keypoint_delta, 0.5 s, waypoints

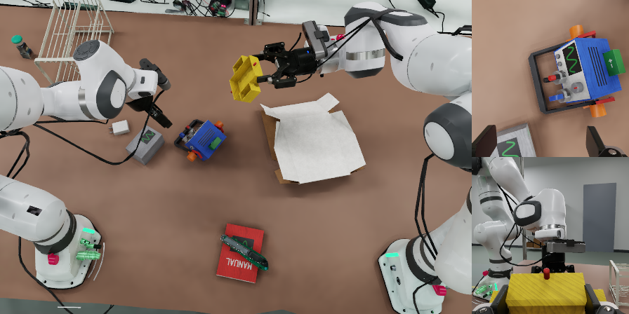R 60 757 632, -98 -1 -20, -20 0 98, 73. L -229 936 583, 30 95 8, 64 -14 -75, 88. Camera 1110, 1 90 43, 100 -1 0

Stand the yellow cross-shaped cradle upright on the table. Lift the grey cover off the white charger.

R500500500492500539508500461 L569408508560444492633432544
